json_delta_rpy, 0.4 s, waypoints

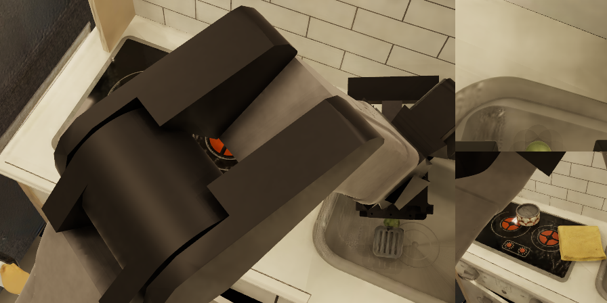R 414 -246 33, 48 -12 -87, 24 -93 26, 18. Camera 92 -169 675, 43 19 -88, 41 -91 0

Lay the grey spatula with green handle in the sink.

{"arm": {"position": {"x": 0.0, "y": 0.1, "z": -7.2}, "rotation": {"roll": 0.8, "pitch": 0.3, "yaw": 1.0}, "grip": 0.46}}
